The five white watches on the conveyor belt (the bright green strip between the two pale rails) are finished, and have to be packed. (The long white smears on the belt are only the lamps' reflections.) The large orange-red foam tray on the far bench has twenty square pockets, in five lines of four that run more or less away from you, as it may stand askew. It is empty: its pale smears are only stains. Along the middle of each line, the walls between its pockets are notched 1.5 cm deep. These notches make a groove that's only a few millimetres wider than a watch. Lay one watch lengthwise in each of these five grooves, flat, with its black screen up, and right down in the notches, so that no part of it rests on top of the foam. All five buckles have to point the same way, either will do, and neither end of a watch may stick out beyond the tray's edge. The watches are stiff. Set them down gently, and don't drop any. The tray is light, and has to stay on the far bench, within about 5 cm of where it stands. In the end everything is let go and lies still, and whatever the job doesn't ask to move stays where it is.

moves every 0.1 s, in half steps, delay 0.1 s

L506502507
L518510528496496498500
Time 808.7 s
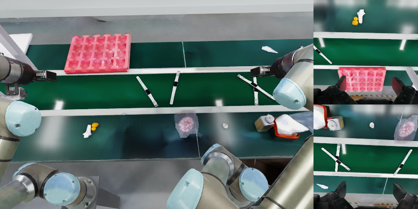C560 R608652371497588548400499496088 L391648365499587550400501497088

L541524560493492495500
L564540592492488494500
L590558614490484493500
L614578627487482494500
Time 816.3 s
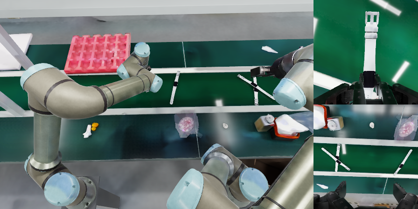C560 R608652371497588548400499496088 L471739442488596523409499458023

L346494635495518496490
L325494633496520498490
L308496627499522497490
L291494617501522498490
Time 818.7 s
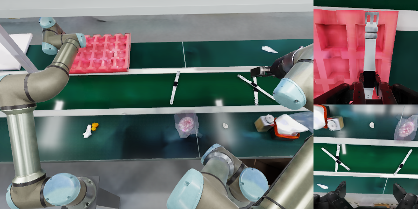C560 R608652371497588548400499496088 L356734494499595531400500496023

L497526512
L495526511499496502490
L499528506
L499526506
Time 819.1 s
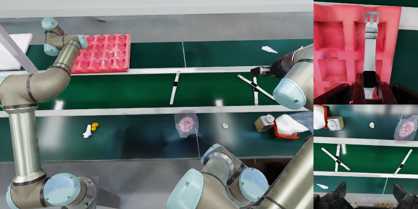C560 R608652371497588548400499496088 L355739495498595530400499495023

L501528503
L502530501
L502526501
L502524501
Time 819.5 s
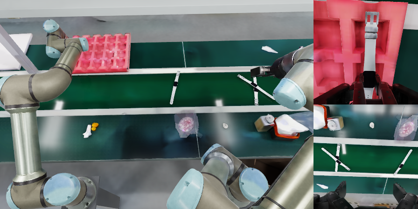C560 R608652371497588548400499496088 L355744496498595530400499495023

L502520501
L501518498
L501512498
L500508500
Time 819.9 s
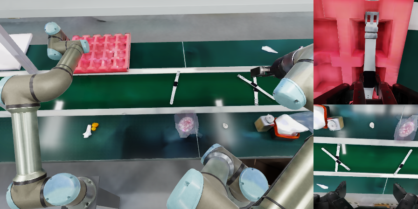C560 R608652371497588548400499496088 L355747496498595530400499495023

L502504501
L502504501
L502500501499500502514
L500500500499500502509
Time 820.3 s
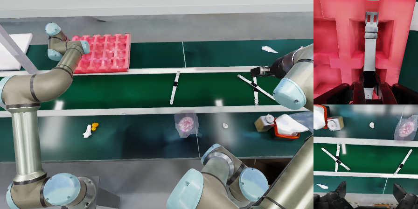C560 R608652371497588548400499496088 L355748496498595530400499494023

L500500500500500500509
hold
hold
hold
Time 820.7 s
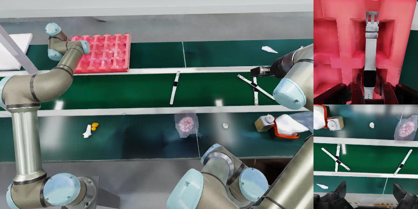C560 R608652371497588548400499496088 L355748496498595530400499495032

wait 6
L500490500
L500480500
L500470500
L501464503
L501466503
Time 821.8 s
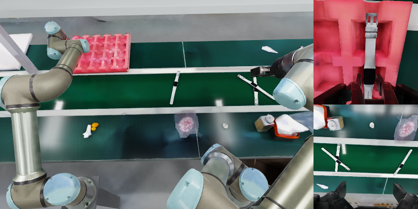C560 R608652371497588548400499496088 L355746495498595530400499495032

L501466503
L499466502
L499466502
L501466503500500500514
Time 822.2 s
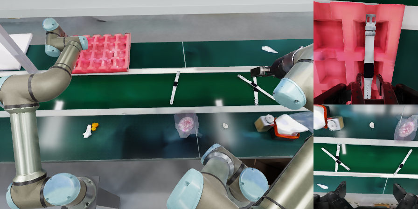C560 R608652371497588548400499496088 L355740496498595530400499495032

L501468503500500500514
L501476503502500501513
L500488500
L500494500
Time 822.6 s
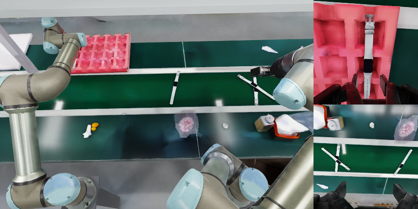C560 R608652371497588548400499496088 L355736496497595530400499494046

L502496501
L501496503
L501496503
L502496501
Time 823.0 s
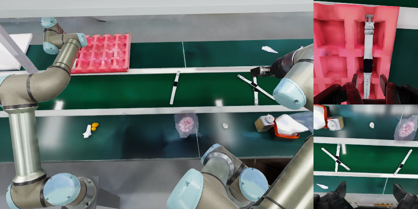C560 R608652371497588548400499496088 L355736496497595530400499494046

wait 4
L504500502
L512502503497506501500
L526502505497512503500
L541506505496520505500
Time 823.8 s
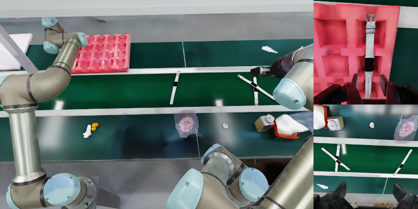C560 R608652371497588548400499496088 L356735496498595530400499496046

L557510505496526505500
L567510506495534507500
L583512506495540507500
L594512504494544508500
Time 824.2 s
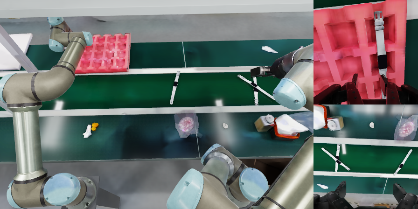C560 R608652371497588548400499496088 L367735497499596528401495514046

L605512505494550508500
L613514502491554509500
L623514499493560510500
L631514495493562510500
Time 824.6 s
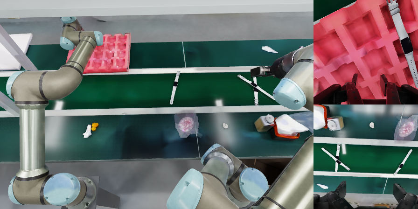C560 R608652371497588548400499496088 L386737498502597524411491545046

L637514491493568510500
L642510486491570509500
L648512482491574509500
L650514477493574510500
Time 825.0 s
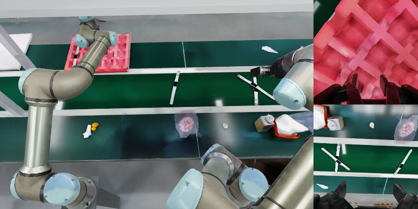C560 R608652371497588548400499496088 L412738496505598518440488579046

L653514471493578510500
L653514465493578510500
L654512459492580508500
L654512452492580508500
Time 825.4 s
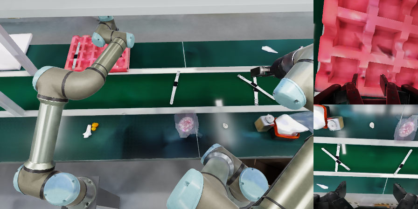C560 R608652371497588548400499496088 L440739491506599511485490598046

L652512449493582506500
L648512443493580506500
L642510440494580504500
L640510435494578504500
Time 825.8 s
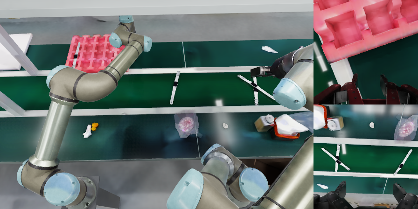C560 R608652371497588548400499496088 L468741481506600504536494593046

L635510433494578504500
L627510429492574503500
L621508429492572503500
L613508427493570501500
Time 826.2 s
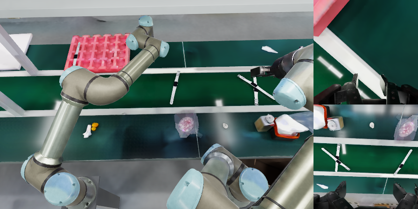C560 R608652371497588548400499496088 L492741469505600497576498565046

L607508427493568501500
L597508429493564501500
L589506432494558499500
L579508434494554499500
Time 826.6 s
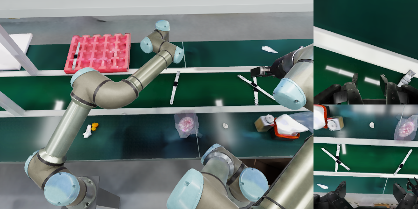C560 R608652371497588548400499496088 L512742456502600492596501527046

L571506437494550499500
L564502445494544499500
L554506452494538499500
L545506458496532500500
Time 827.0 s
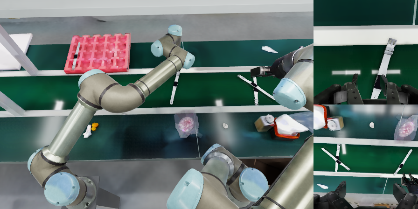C560 R608652371497588548400499496088 L525742445499599488600500497046

L535506465496526500500
L524504476497518501500
L513504486498510499500
L505506493
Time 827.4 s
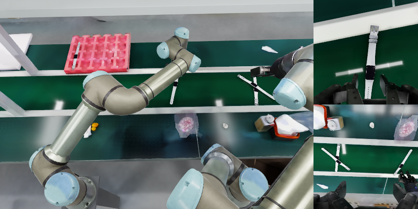C560 R608652371497588548400499496088 L531742439497599487598500481046

L501504498
hold
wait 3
L502510495502504501500
L502520490503506499500
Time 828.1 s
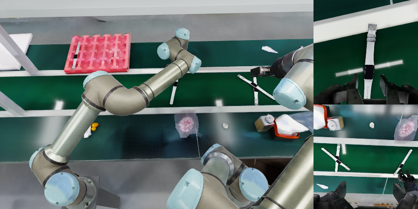C560 R608652371497588548400499496088 L531743439497599486598500480046

L502528490504506500500
L501528494
L502530496
L501530498
